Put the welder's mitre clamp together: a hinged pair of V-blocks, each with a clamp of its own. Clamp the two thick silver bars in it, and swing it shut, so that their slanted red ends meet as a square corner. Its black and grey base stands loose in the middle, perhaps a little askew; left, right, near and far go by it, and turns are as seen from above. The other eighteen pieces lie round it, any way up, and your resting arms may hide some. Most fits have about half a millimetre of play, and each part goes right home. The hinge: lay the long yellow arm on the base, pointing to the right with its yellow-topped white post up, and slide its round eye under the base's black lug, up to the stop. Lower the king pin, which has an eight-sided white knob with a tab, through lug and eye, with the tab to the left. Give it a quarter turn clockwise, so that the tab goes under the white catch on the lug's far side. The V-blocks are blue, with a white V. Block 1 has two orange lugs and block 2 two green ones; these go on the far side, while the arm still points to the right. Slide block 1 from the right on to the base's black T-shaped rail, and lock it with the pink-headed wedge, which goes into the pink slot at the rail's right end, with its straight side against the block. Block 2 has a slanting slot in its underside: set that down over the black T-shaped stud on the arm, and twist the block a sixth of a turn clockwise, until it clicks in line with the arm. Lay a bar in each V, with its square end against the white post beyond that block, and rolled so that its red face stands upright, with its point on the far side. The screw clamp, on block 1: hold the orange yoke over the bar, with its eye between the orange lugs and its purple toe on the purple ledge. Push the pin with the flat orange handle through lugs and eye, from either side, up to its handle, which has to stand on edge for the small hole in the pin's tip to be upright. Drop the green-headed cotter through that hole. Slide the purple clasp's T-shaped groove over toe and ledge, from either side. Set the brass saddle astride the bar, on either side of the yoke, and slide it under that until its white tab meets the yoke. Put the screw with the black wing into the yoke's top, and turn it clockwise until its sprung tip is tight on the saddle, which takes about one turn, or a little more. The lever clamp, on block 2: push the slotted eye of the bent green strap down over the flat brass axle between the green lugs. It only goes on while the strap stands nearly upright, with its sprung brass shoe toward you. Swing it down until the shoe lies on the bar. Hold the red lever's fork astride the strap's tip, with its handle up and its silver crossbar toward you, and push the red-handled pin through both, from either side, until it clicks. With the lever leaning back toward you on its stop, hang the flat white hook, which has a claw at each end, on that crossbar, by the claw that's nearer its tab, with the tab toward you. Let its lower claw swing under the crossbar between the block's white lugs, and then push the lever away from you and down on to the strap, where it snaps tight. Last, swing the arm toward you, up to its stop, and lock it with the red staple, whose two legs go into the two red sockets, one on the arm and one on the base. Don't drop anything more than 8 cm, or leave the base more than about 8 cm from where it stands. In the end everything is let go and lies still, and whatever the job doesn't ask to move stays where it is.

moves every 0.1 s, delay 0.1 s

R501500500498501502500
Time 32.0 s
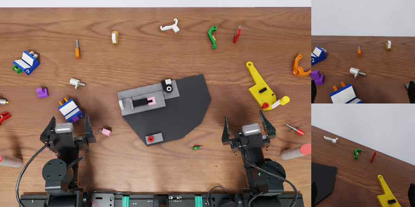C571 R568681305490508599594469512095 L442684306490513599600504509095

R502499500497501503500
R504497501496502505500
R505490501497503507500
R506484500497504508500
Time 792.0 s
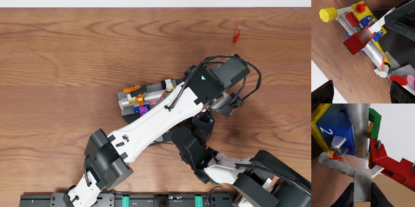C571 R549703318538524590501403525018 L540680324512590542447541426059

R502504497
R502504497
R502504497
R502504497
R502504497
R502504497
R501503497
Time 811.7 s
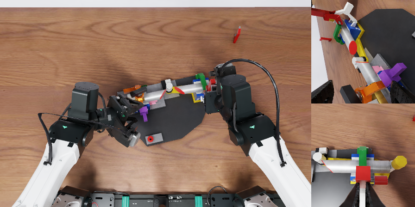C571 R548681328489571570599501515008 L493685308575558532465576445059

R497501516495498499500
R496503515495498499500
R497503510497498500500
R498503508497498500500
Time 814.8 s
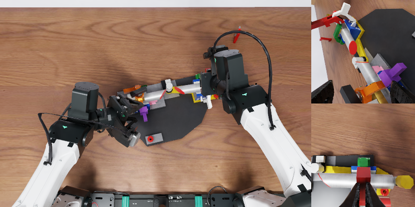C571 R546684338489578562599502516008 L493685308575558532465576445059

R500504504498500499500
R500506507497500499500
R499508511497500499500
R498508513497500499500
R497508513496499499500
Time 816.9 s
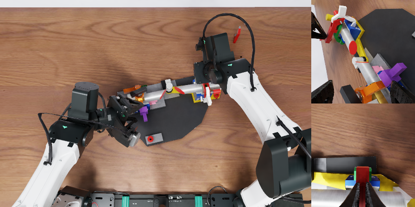C571 R544697348491589546599501516008 L493685308575558532465576445059

hold
hold
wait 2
R500492500
R500484500
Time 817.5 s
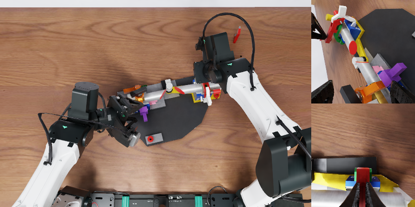C571 R544697348491589545599501516008 L493685308575558532465576445059

R503478501500497498500
R505476503499494496500
R509484503497490493500
R511492503495486491500
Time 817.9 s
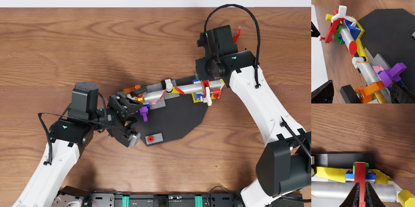C571 R546690348493591541598499520008 L493685308575558532465576445059

R514501500493482489508
R515503500492479488508
R515501500491477489514
R515500500491477490510
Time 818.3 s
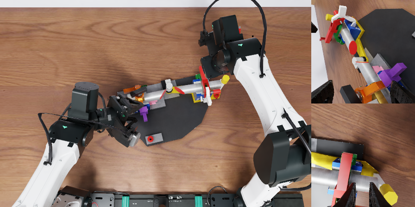C571 R552690347497596529592492538021 L493685308575558532465576445059

R515500498491476492515
R515501497491475493511
R515502496491475494515
R514503495490475495510
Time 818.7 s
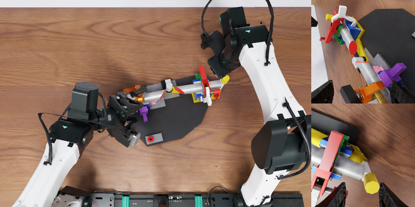C571 R558690345500599516581491558041 L493685308575558532465576445059

R513504495491476496509
R510505496492479498505
R506504497495484499500
R504505497496487500500
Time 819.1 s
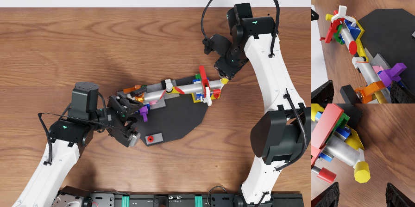C571 R563691344501600506568495573049 L493685308575558532465576445059

R503505497496489500500
R503506497496491500500
R503508497496492500500
R502508496497493501500
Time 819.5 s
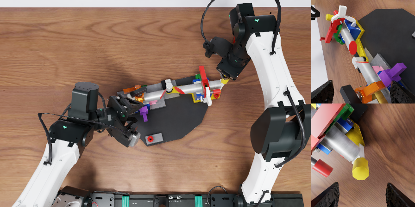C571 R564692343501600502561498579049 L493685308575558532465576445059

R502508497497494501500
R500506496497496501500
R499506496498497500500
R498505497
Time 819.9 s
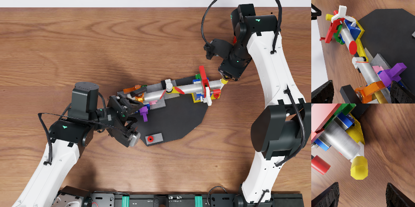C571 R565693343501600501557499582049 L493685308575558532465576445059

R498504496
R499504495
R498504495
R498504495
R498504495
R499504495
R499504495
R498504495
R498504495
R498504495
R499504495
R499504495
R499504496
R498504495
R499504495
R499504495
R499504495
R498504496
R499504495
R499504496
R499504496
R499504496
R498508496
R499512496
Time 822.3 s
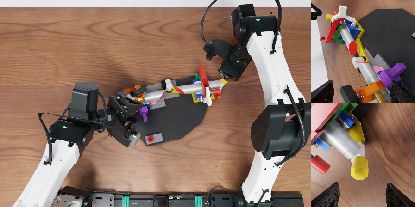C571 R565694343501600501557499582049 L493685308575558532465576445059

R499515497
R499515497
R498516497
R499516496
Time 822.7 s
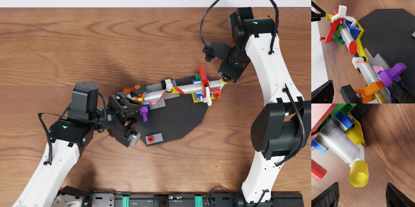C571 R565697343501600501557499582049 L493685308575558532465576445059

R499513496
R498512496
R498512496
R498513496
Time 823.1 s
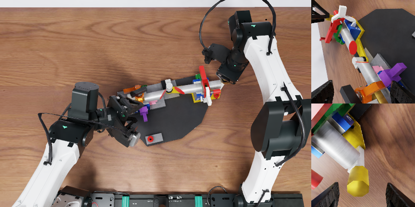C571 R565701343501600501557499582049 L493685308575558532465576445059

R498512496
R498511496
R498512496
R498510495
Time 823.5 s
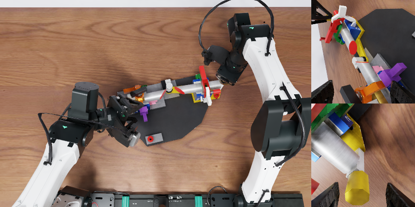C571 R565703343501600501557499582049 L493685308575558532465576445059

R498507496
R498506496
R498505497
R498505497
R498505496
R498505497
R498505496
R498505496
R498505496
R498505496
R498505496
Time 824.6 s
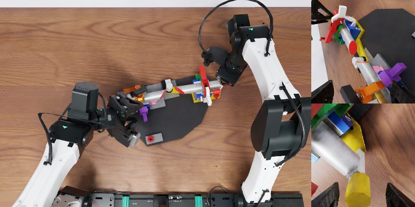C571 R565704343501600500557500582049 L493685308575558532465576445059

R499504498
R499502499
hold
hold
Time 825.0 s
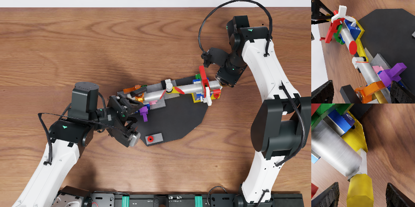C571 R565705342501600499557500582049 L493685308575558532465576445059

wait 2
R500500500500501501460
R500500500500501501460
R499500500500500501471
R499500500500500500479
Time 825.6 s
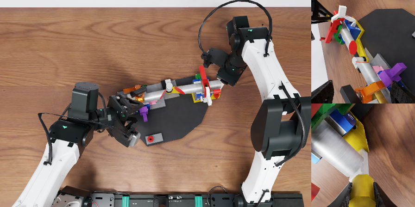C571 R565705342500600499557501582022 L493685308575558532465576445059

R499500500500500500479
R499500500500500500479
R500500495500503500490
R500499490500506500490
R500500481500511501490
R500500473499516501490
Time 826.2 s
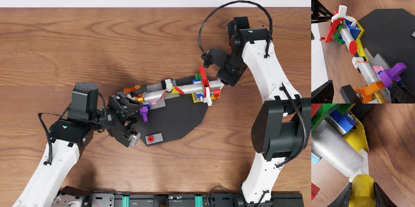C571 R565705341500600501558499581022 L493685308575558532465576445059

R498500464497522501490
R496500460497525500490
R493501458497528500490
R490501456497529500490
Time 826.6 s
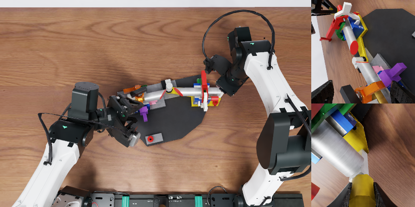C571 R564705331499600502574499568022 L493685308575558532465576445059

R487500457497529500490
R485500457497529500490
R481500459498529501490
R479500460498529501490
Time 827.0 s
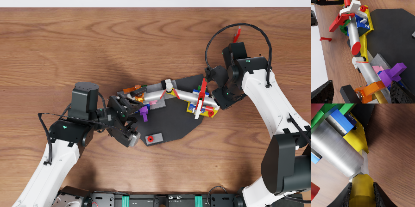C571 R560705319500600501589500546022 L493685308575558532465576445059

R476500462498529501490
R473500463498529501490
R471500465498529501490
R469500467498529502490
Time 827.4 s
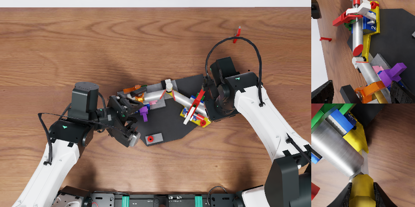C571 R552705308500600501598500520022 L493685308575558532465576445059

R468500470498529502490
R466500471498529502490
R464500474498529502490
R463499476499529502490
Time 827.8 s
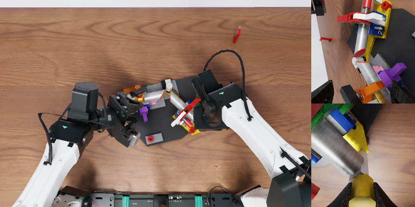C571 R542705300501600500600499494022 L493685308575558532465576445059

R462499479499528502490
R463499483499527502490
R472499488499521502490
R475499492499519502490
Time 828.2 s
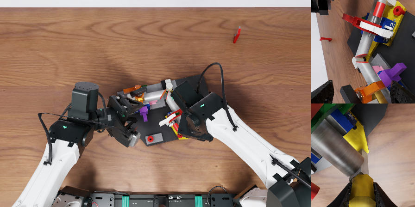C571 R532705295501600501596500471022 L493685308575558532465576445059

R476499493498517501490
R478499494498515501490
R480499496499514501490
R483499497499512501490
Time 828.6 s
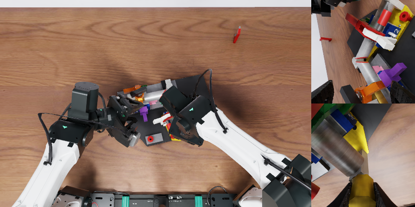C571 R527705293500600501591500459022 L493685308575558532465576445059

R485499497499511501490
R486499498499510501490
R486499498499510501490
R487499498499509501490
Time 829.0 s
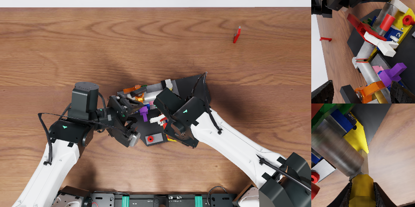C571 R524705293500600501589500454022 L493685308575558532465576445059

R488499499499509501490
R488499499499509501490
R490499499499508501490
R492499499499507501490
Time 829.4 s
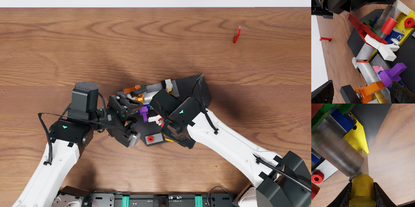C571 R522705292500600501587500450022 L493685308575558532465576445059

R493499500499506501490
R493499500499505501490
R493499500499505501490
R494499500499505501490
R494499500499505501490
R494499500499505501490
R494499500499505501490
R494499500499505501490
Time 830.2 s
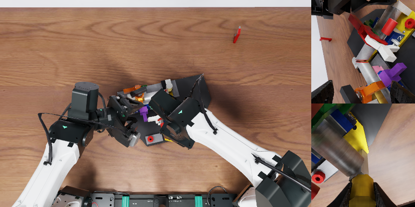C571 R521705292500600501586500450022 L493685308575558532465576445059

R495499500499504501490
R495499500499504501490
R496499500499503501490
R497499500499503501490
